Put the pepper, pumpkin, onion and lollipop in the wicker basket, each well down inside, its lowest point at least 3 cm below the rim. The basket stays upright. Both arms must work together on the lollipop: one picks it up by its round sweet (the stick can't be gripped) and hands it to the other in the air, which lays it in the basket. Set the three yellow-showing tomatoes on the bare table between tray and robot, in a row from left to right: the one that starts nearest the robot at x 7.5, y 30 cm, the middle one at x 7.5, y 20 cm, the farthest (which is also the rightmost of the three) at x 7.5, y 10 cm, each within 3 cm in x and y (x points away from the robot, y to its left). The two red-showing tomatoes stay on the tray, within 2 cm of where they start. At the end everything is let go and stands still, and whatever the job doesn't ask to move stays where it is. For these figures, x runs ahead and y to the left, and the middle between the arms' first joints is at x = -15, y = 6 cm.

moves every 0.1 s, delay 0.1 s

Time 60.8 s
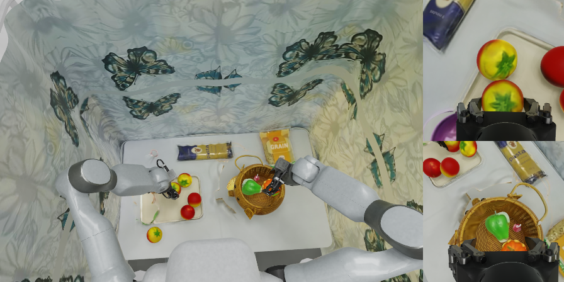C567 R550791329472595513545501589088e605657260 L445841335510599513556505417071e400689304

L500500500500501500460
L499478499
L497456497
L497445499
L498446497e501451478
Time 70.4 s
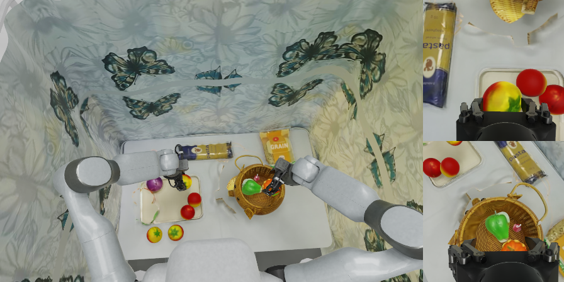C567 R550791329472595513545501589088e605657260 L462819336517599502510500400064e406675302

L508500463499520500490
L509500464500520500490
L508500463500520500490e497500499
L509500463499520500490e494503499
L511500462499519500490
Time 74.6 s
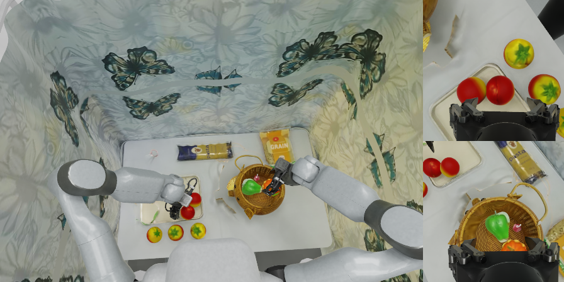C567 R550791329472595513545501589088e605657260 L459820311507600494453498412089e403675301

L439489599508478504500e496494495
L434481599509478503500e496494495
L432473593510479503500e496494495
L433468585511481502500e496495495
L438465572510484501500e497495496
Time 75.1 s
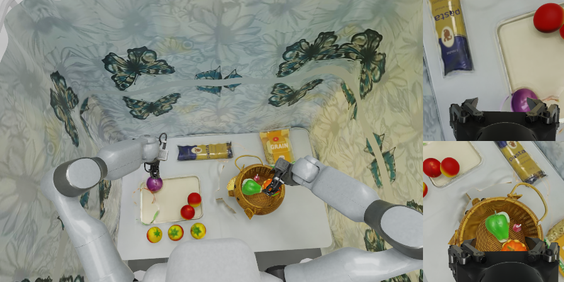C567 R550791329472595513545501589088e605657260 L430812358502600509489509401089e401672299

L445467558508487502500e497496497
L458472543507491501500e498497498
L475482526505495500500e498498498
L488492509502497501500e499499499
L497498502
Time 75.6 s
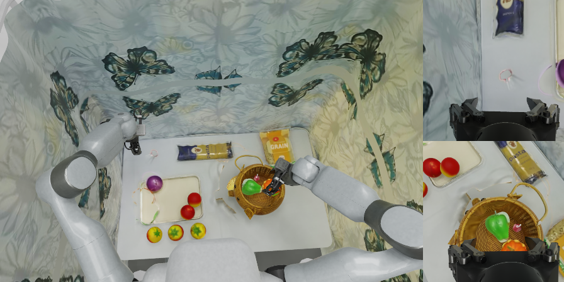C567 R550791329472595513545501589088e605657260 L410799381499598520506520402089e400670297

hold
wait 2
R485497499501497501500
R471494497501493503500
R468494497501492503500
R468494497501492503500
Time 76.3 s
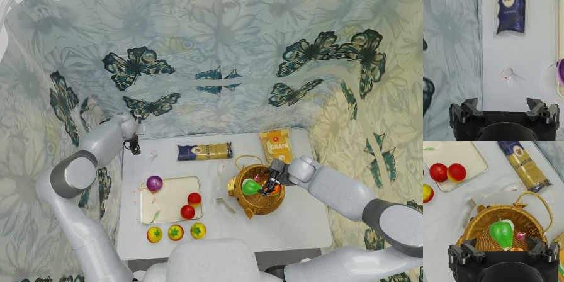C567 R543790329469594513540501592089e604657261 L410799381498598520507521402089e400670297

R467493497501491504500
R470494497501492503500
R482497498501495501500
R485497498501496501500
R484497499500496502500
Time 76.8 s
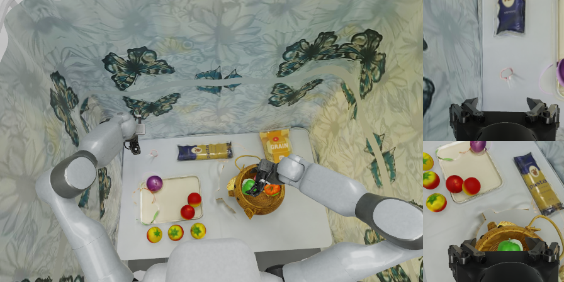C567 R530787328463592511529501596089e602657265 L410799381498598520507521402089e400670297

R484497499500496502500
R488498499501497501500
R490498499
R491498499500498501500
R492499499
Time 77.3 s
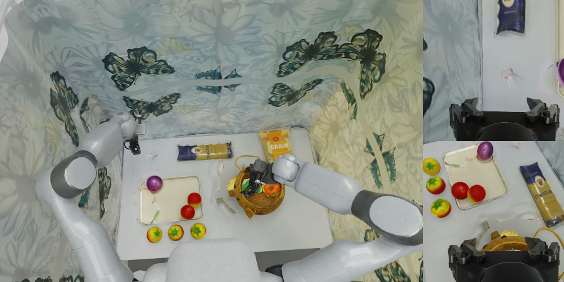C567 R523786327460591509524500597089e601657268 L410799381498598520507521402089e400670297

R493499500500498501500
R493498501501498501500
R495499501
R497500501
hold
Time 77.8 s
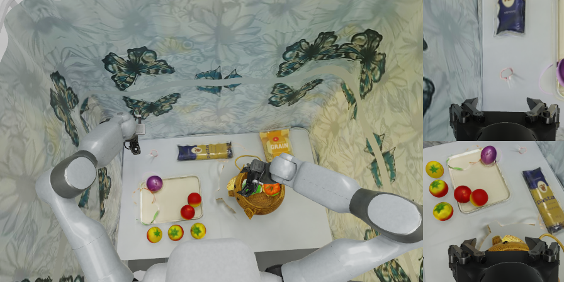C567 R520785327459591509522500598089e600657269 L410799381498598520507521402089e400670297

hold
hold
R498501501500499500500e498500503
R495504503500498499500e496502509
R491509508501497499500e494506516
R485514511502495499500e492511524
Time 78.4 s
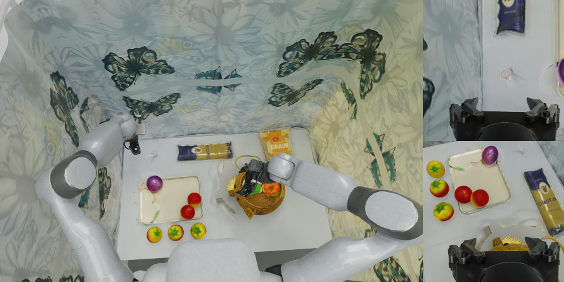C567 R519786327459591508520500598089e599657270 L410799381498598520507521402089e400670297

R477519512502494499500e490517530
R469523513503493500500e488523536
R461527512503493502500e486529539
R453530509502493503500e485536541
R446531506501493505500e484544541
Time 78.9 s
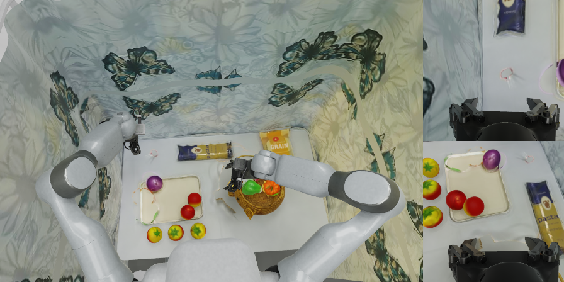C567 R504796335457590509509494599089e594669288 L410799381498598520507521402089e400670297

R439531503501494507500e484551539
R435531500501496509500e483557535
R433529496500497510500e483562530
R434527494499499511500e484565524
R436524494498502512500e485567517
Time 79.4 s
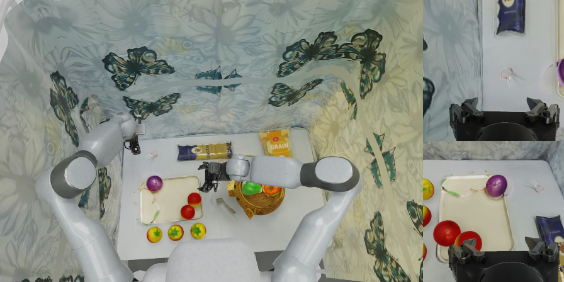C567 R472809338444582509502490600089e586695304 L410799381498598520507521402089e400670297

R441522493497504512500e486567510
R447519495497505511500e487565504
R455517496497506510500e488560498
R463516498496507509500e490554494
R472515499496507508500e492547492
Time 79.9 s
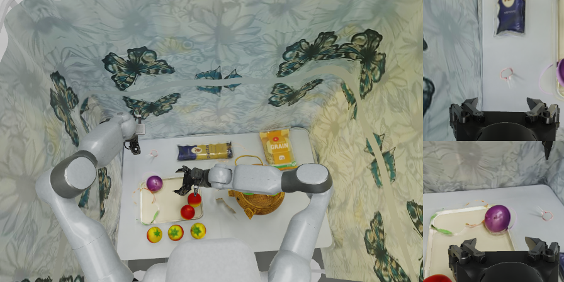C567 R446818338430570513512494599089e580725308 L410799381498598520507521402089e400670297

R480513501497506506500e494537491
R487510500498505504500e495527492
R492506501498503502500e497516495
R497503500e498507498
hold
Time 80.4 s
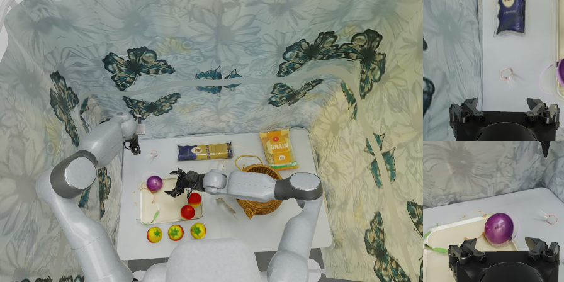C567 R438822338425565516521500598089e577740305 L410799381498598520507521402089e400670297

hold
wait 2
R489510503
R478520505
R471523503
R471524502
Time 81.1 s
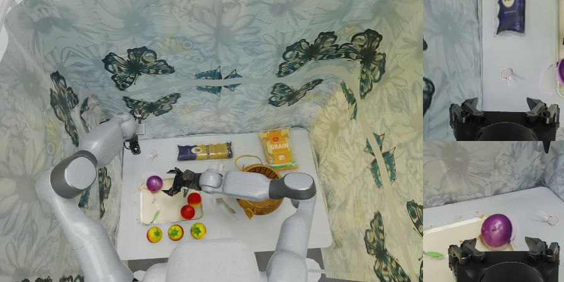C567 R433827341426565517521500598089e571743306 L410799381498598520507521402089e400670297

R471524502
R471525503
R470524503
R479517501
R487509499
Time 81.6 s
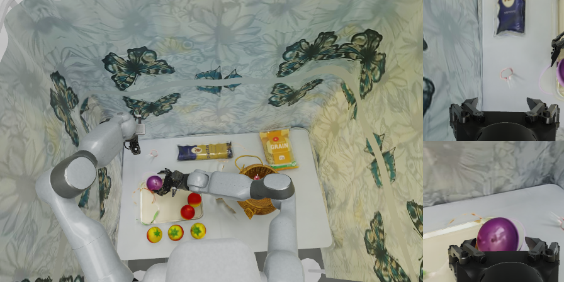C567 R419838344425565516521500598089e557750307 L410799381498598520507521402089e400670297

R495504499500500500460
R498502499501500500460
R500501499501500500460
R500501499500500500460
R500501499500500500460
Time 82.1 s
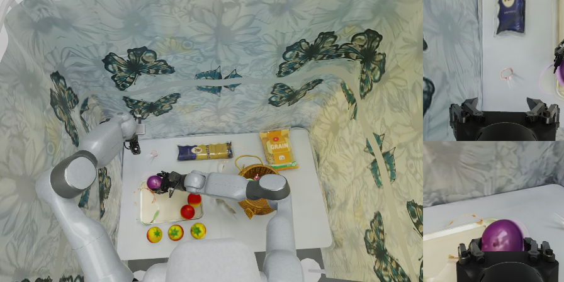C567 R417840344425565517521499598067e553752307 L410799381498598520507521402089e400670297

R500501499500500500460
R504491498
R507482498
R512466500
R516455501
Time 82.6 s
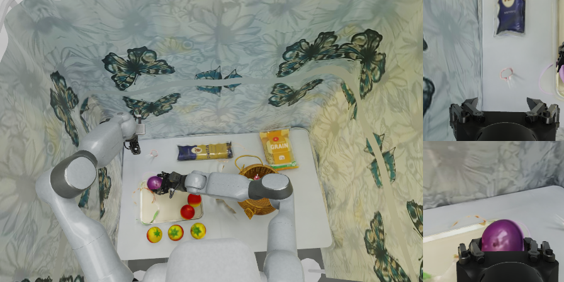C567 R419836342426565516521500598067e557749308 L410799381498598520507521402089e400670297

R518449501
R518450501
R512469502
R505488503
R502500501
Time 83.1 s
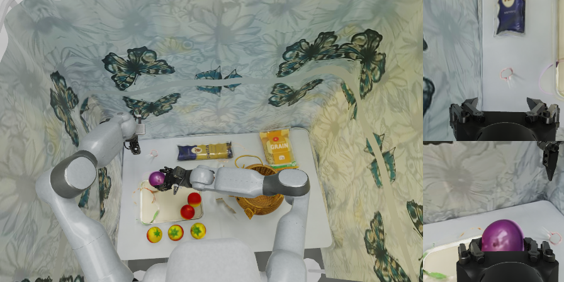C567 R425816341425564516521499598067e568740309 L410799381498598520507521402089e400670297

hold
hold
R515495499501495498490
R529491498502490496490
R537488504503490496490
R538488504503490496490
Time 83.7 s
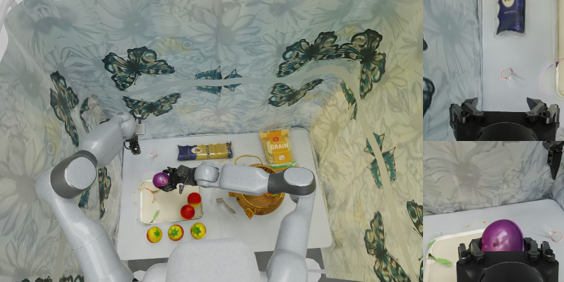C567 R432814339426567510511498599067e572735309 L410799381498598520507521402089e400670297

R538488502504490496490
R536488503504490496490e520468498
R536488502503489496490e517469498
R537488503504489495490
R537488503503490495490
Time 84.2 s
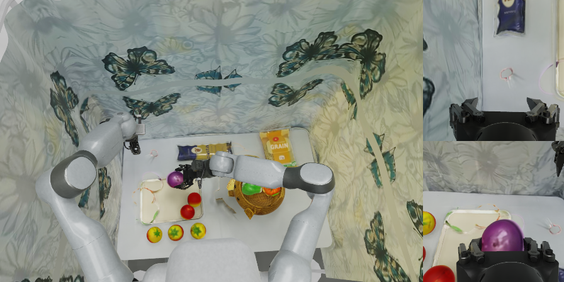C567 R450809338430572498490493599067e582721308 L410799381498598520507521402089e400670297

R536487501503490496490
R536487502504489496490
R536488501503489496490
R536489502503490496490
R537490503503490496490
